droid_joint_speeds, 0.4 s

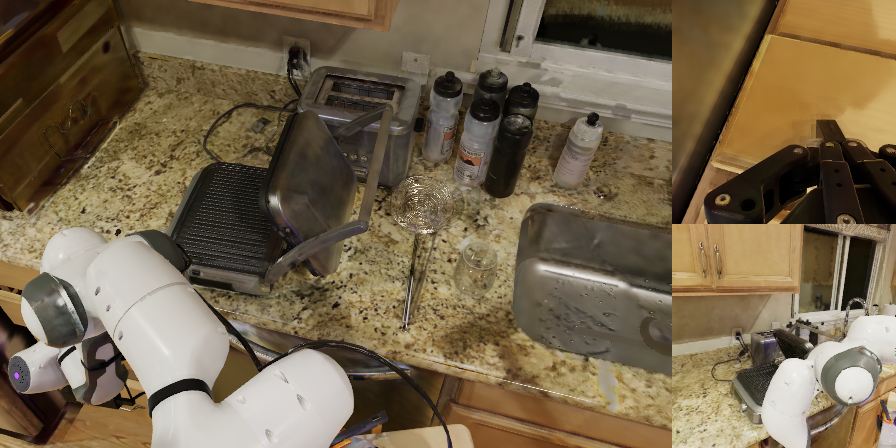R joints 34 82 10 -80 -88 128 131, 501 308 -238, 52 -43 -74, 38 89 -26, 0. Camera -251 -59 1046, 64 -8 -77, -13 -99 0

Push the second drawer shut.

[-0.04, 0.03, -0.02, 0.08, 0.00, 0.03, -0.07, 1.00]
